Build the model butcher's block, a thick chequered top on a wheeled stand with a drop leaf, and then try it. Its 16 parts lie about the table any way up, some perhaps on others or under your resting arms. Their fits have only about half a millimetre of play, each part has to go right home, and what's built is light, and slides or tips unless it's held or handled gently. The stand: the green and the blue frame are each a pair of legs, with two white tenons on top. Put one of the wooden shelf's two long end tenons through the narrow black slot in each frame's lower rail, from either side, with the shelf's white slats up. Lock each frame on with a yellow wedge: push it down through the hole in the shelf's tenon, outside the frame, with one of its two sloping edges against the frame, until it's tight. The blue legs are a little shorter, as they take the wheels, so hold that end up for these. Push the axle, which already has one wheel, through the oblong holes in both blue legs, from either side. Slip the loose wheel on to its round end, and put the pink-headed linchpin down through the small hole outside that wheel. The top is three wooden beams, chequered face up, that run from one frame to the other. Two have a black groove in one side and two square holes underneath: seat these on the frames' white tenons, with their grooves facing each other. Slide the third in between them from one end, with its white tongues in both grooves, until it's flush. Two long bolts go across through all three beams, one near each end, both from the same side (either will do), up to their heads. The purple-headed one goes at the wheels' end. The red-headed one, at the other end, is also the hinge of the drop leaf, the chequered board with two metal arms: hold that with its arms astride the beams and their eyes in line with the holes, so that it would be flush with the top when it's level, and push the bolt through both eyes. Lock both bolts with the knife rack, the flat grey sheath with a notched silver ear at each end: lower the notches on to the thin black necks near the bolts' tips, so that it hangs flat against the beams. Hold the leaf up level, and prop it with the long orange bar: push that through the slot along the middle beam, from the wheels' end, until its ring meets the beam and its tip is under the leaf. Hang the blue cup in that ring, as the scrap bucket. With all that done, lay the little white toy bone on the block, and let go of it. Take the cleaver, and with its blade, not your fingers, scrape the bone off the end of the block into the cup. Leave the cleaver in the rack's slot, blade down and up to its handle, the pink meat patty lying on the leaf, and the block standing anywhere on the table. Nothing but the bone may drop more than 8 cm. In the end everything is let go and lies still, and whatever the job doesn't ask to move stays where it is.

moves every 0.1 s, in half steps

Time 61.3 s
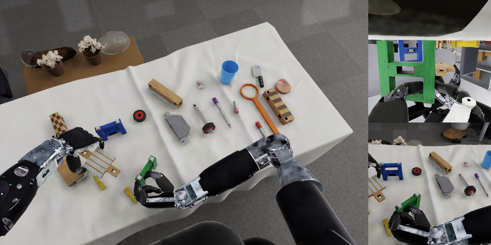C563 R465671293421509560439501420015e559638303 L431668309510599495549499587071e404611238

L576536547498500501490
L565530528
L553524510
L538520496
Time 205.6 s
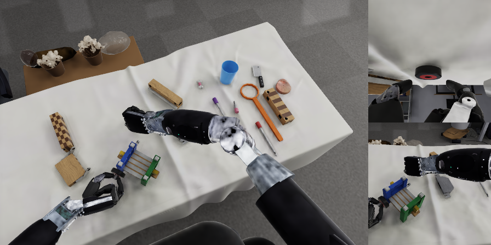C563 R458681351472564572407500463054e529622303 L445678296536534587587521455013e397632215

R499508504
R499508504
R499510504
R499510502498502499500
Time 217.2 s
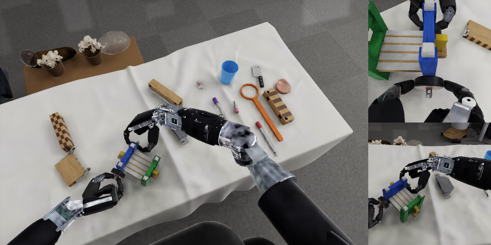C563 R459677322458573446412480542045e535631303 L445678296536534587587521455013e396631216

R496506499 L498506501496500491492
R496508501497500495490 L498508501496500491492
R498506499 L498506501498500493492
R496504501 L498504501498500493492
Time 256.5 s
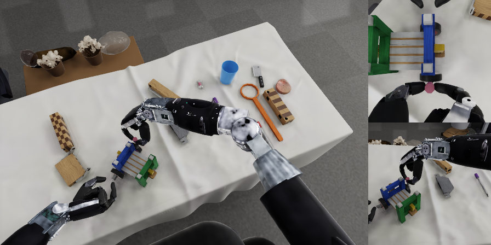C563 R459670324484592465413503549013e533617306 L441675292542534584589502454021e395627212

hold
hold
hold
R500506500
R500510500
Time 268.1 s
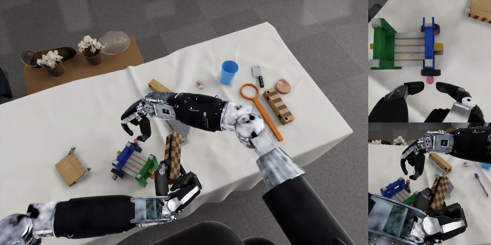C563 R460665325484592466413503550018e536613307 L492653301495530595576563485029e420623255

R517464498512498509506 L531570579502510517490
R532426498526498519506e574430518 L527560569504508516490
R566422499536498526509e612424515 L517534538502506509490
R591438493542496528508 L506508510
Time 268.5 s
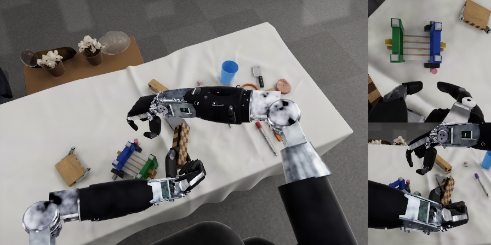C563 R469653324469594485414479546023e552602309 L496663312497528596570569482029e428624260

R609466494546496531511
R614484491547496533509
R617502490544498530510
R610510490542498530508
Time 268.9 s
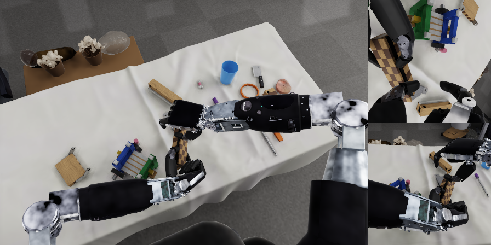C563 R491649322446583516423444529033e579597304 L496663312497528596570570482029e428624260

R585524492536498526509
R562534494530498520508e554522475
R530538498516498510506e522526494
R506536502
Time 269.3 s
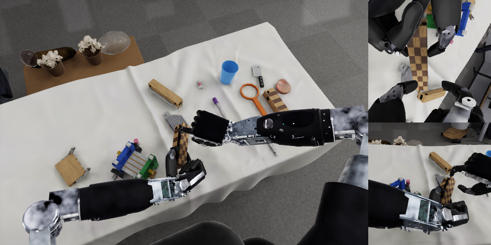C563 R501655322436571529430430516038e589599300 L496663312497528596570569482029e428624260

R498520501
R500508500
R501504502
R501504502
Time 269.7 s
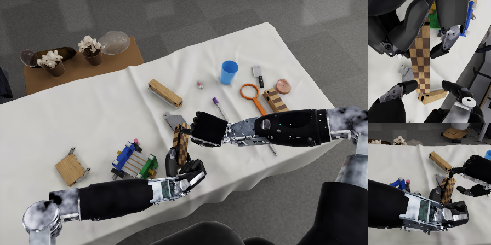C563 R501656322436571529430430517038e588600300 L496663312497528596570569482029e428624260

hold
hold
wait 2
R495512503
R490522506
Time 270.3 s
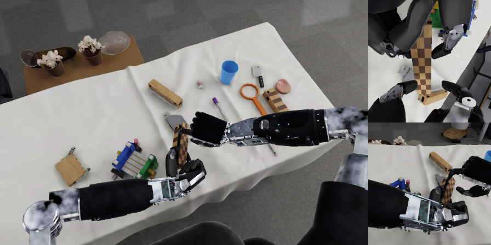C563 R500658322436571529430430516038e587601301 L496663312497528596570569482029e428624260

R491522504
R493518502
R493516502499500502500
R493512502
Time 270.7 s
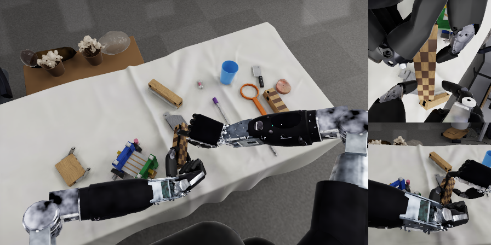C563 R499662323435571529431430516038e585604302 L496663312497528596569570482029e428624260

R495510503
R496510501
R496510501
R498510501
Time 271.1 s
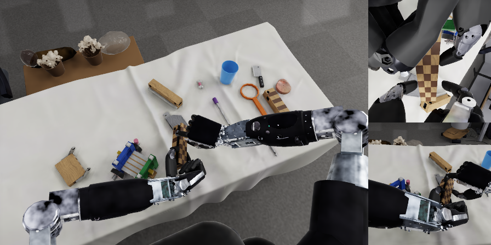C563 R498664323435570529431430516038e584605303 L496663312497528596569570482029e428624260

R499506502500500500496
R498504501
R498502501500500500492
R498502499500500500493
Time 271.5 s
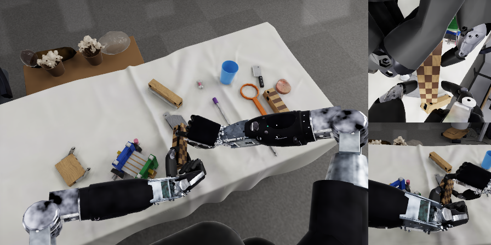C563 R497664324435571529431430516037e583606304 L496663312497528596569570482029e428624260

R500502500500500500467
R500500500500500500469
R500500500500500500476
R500500500500500500476
R499500502500500500476
hold
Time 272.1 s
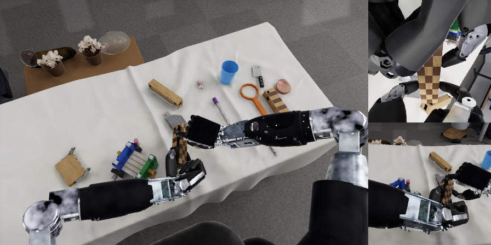C563 R497665324435571528431430516029e583606304 L496663312497528596569570482029e428624260

hold
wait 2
L500502500500500500520
L500500500500500500520
L500500500500500500514
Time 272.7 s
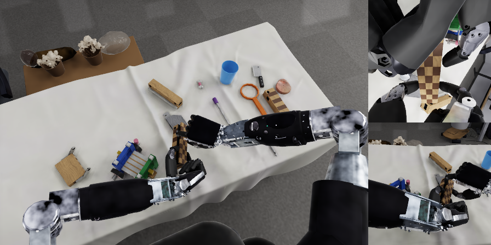C563 R497665324435571529431430516029e583606304 L496663312497528596570570482035e428624260

L500502500500500500505
hold
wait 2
L500498492
L500496484
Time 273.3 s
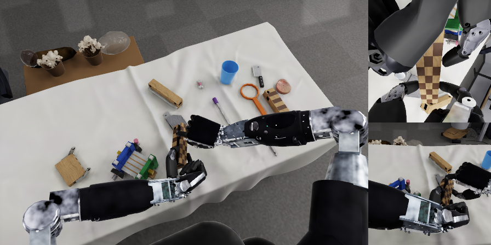C563 R497665324435571529431430516029e583606304 L497663311498528596570569482036e428624260

L499490467
L498486452
L499486448
L499486448
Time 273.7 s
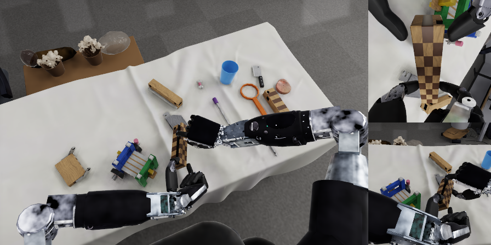C563 R497665324435571529431430516029e583606304 L497660301498528596569570482036e426624259

L498492470
L498500493e499488502
Le501488502
hold
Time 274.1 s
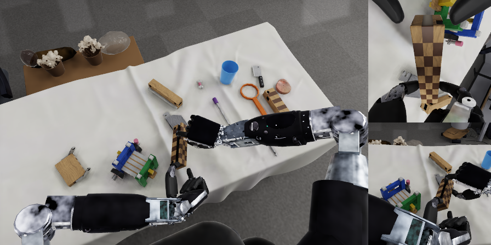C563 R497665324435571529431430516029e583606304 L497659299498528596570569481036e424623258

hold
hold
L467476500495492486500
L436452498488486474500
L420448497484482465500
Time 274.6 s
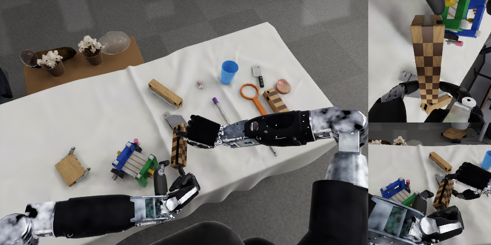C563 R497665324435571529431430516029e583606304 L491655298496532594577562482036e419621254

L416452498484480460500
L409466499483478456500
L407474498482476452500
R492468498506486491490 L404482495480472449500
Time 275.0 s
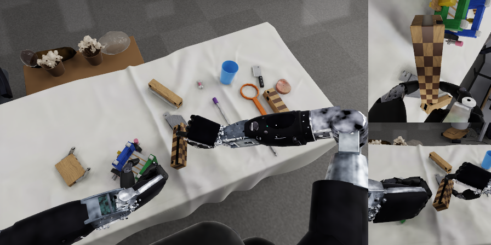C563 R497664323436572527429431515029e583605304 L470646298495548587596526491036e402620235

R485436496512472485490 L402486497483470448500
R478420498522464481490 L402490497483468446500
R476422498525458478490 L400492496484466444500
R460432496528452474490 L400494496486464443500
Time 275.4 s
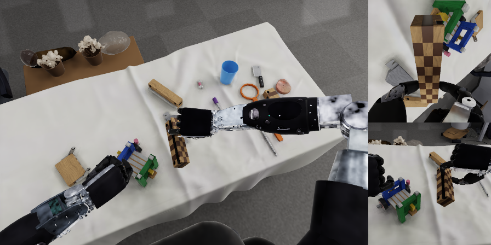C563 R493650322441579519419444483029e579595303 L451643297500560580598483513036e395619217

R448442494530450473490 L399496498488460443500
R433460486530446471490 L399498498490458444500
R427474487530446471490e413486516 L400500496492458444500
R422488483529448470490e403496514 L400500496495456447500
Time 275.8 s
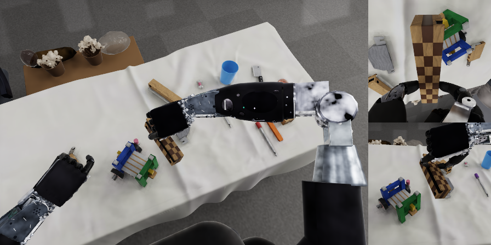C563 R482643319452586516423467446029e566590306 L433642297504565576578450538036e393617204

R420494483526450474490 L400500496497454450500
R420502481523454475490 L402502495498454452500
R420508481523458477490 L402504495499454456500e502508468
R440526484517470484490 L402508495502454461500e503512474
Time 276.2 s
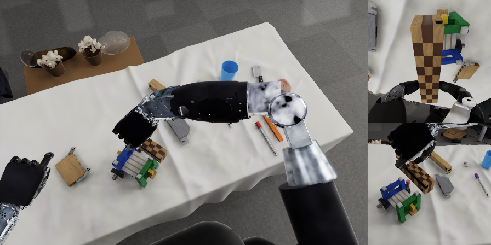C563 R466644316464592517443493418029e544589305 L412641296501564576539429559036e393617196

R457542489511480489490 L402512495504454462500
R480544497504490493490 L404512495505456466500
R494540498 L404514495508458471500
R501522502e491498496 L410528497507460475500
